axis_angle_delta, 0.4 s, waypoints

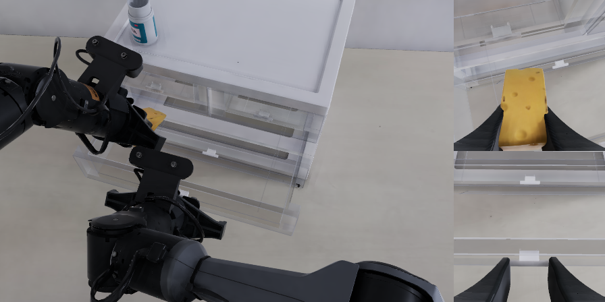R 290 77 109, 62 -16 -77, -25 -97 -1, 29. L 379 144 180, 46 -27 -85, -49 -87 1, 24. Camera 8 -7 706, 53 3 -85, 5 -100 0

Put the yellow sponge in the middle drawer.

right position: -1.2 0.2 0.0; rotation: -0.12 0.92 0.37 0.7; gripper: 1.8
left position: 1.3 -1.7 -5.6; rotation: -0.26 -0.65 0.71 0.7; gripper: 1.3
